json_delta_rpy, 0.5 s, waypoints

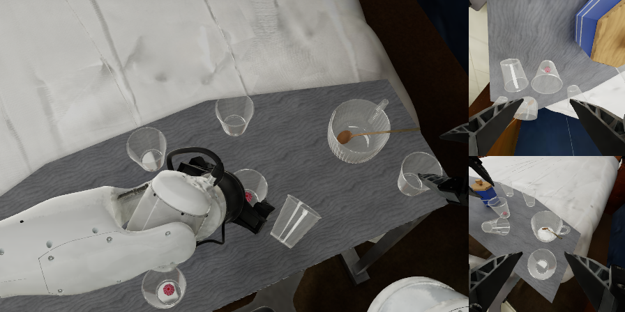R 219 -439 126, 59 37 -72, 54 -84 2, 81. L 311 -140 115, 29 -50 -82, 87 50 0, 81. Camera 51 -10 967, 34 -15 -93, -41 -91 0

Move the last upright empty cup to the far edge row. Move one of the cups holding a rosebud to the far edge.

{"right": {"position": {"x": -9.4, "y": -7.8, "z": -14.0}, "rotation": {"roll": 1.2, "pitch": 0.0, "yaw": -2.7}}, "left": {"position": {"x": 0.0, "y": 0.1, "z": -0.2}, "rotation": {"roll": 0.0, "pitch": -0.1, "yaw": -0.1}, "grip": 1.00}}
